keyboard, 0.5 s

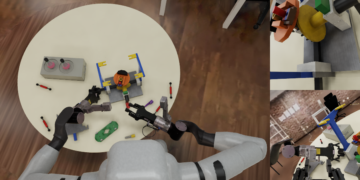R -40 983 251, -89 -4 45, 35 56 75, 36. L -240 1146 394, 31 61 73, 19 72 -67, 25. Camera 1176, -2 94 33, 100 2 0

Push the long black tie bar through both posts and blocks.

L> d9 r1 w3 x25
